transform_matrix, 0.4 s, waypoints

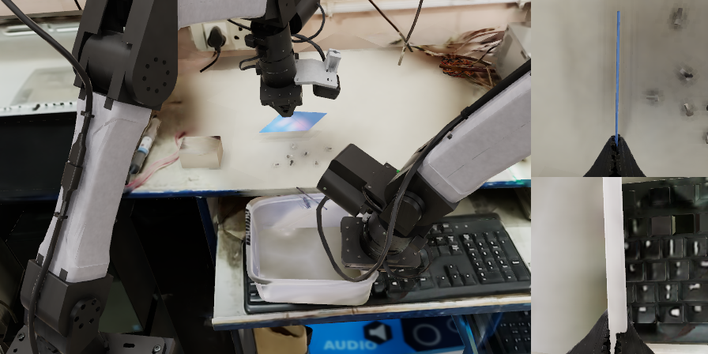R 210 -42 -24, 38 14 -92, 10 -99 -11, 3. L 456 100 69, 24 -5 -97, -97 -10 -23, 1. Camera -245 2 556, 73 15 -67, 13 -99 -8
right matrix: 0.921 0.102 0.375 0.210 0.052 -0.989 0.140 -0.042 0.385 -0.109 -0.916 -0.024; gripper: 0.003
left matrix: 0.087 -0.967 0.237 0.456 -0.994 -0.102 -0.050 0.100 0.073 -0.232 -0.970 0.069; gripper: 0.001

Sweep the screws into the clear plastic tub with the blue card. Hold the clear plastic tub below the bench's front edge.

right matrix: 0.906 0.098 0.411 0.217 0.040 -0.988 0.148 -0.036 0.421 -0.118 -0.900 -0.020; gripper: 0.000
left matrix: 0.082 -0.968 0.238 0.456 -0.994 -0.097 -0.052 0.100 0.073 -0.232 -0.970 0.069; gripper: 0.000
